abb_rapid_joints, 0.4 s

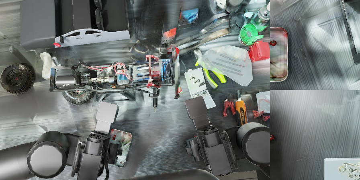R joints 18 -37 23 -128 -96 62 -77, 166 -156 14, 13 2 -99, 19 -98 0, 33. L joints -33 52 -85 -128 103 27 70, 191 94 20, 18 -11 -98, -35 -94 4, 19. Camera 144 -24 852, 24 4 -97, -10 -99 -7
T_ROB_R: MoveAbsJ [18.3,-36.6,23.3,-128.3,-95.7,61.6,-76.7], vmax, fine, tool0;
T_ROB_R: g_MoveTo 32.8;
T_ROB_L: MoveAbsJ [-32.6,52.4,-85.0,-128.0,103.4,26.9,70.2], vmax, fine, tool0;
T_ROB_L: g_MoveTo 19.3;

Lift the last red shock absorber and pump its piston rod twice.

T_ROB_R: MoveAbsJ [18.3,-36.7,23.2,-128.4,-96.1,61.6,-76.5], vmax, fine, tool0;
T_ROB_R: g_MoveTo 0.0;
T_ROB_L: g_MoveTo 18.8;
